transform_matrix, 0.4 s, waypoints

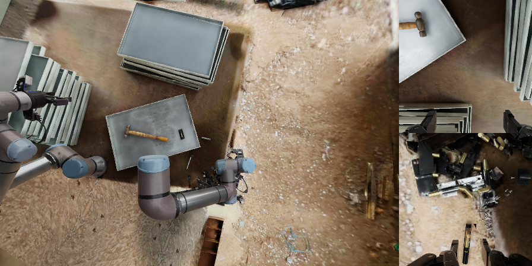R 301 -702 76, 0 0 -100, 23 97 0, 34. L 376 295 410, 45 -1 -89, 2 100 0, 88. Camera 283 -453 1211, 13 4 -99, 28 -96 0
right matrix: -0.974 0.227 0.004 0.301 0.227 0.974 -0.001 -0.702 -0.004 0.000 -1.000 0.076; gripper: 0.034
left matrix: -0.892 0.019 0.452 0.376 0.018 1.000 -0.007 0.295 -0.452 0.002 -0.892 0.410; gripper: 0.088

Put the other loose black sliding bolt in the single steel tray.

right matrix: -0.953 0.304 0.004 0.296 0.304 0.953 -0.002 -0.703 -0.005 -0.001 -1.000 0.016; gripper: 0.028
